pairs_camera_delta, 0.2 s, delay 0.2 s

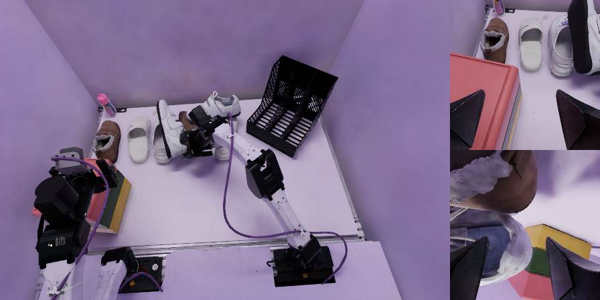R -168 -1 982, -49 35 80, 28 93 -24, 65. L -383 56 700, -17 -68 71, 98 -16 8, 82. Camera 924, -3 -53 -85

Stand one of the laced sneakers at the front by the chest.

R: position x=-10 y=+3 z=+9 rotation rx=+0.4 ry=+0.0 rz=+0.5 grip=-1 | L: position x=+0 y=+0 z=+0
